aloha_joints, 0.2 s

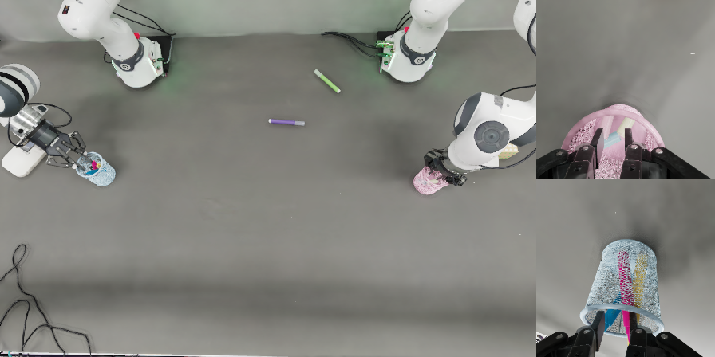R joints 69 -19 -98 -152 47 151 41, 426 -605 104, 36 56 -75, -90 42 -12, 26. L joints 42 16 -41 -137 27 139 -156, 462 536 72, -13 12 -99, 70 71 -1, 23. Camera 832 34 1057, -34 -4 -94, -1 100 -4
[0.738, 0.284, -0.718, -2.397, 0.479, 2.428, -2.727, 0.27, 1.202, -0.339, -1.712, -2.657, 0.823, 2.628, 0.723, 0.31]

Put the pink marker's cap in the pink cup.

[0.795, 0.167, -0.794, -2.406, 0.351, 2.365, -2.633, 0.27, 0.806, -0.285, -1.313, -2.666, 0.755, 2.502, 0.811, 0.31]
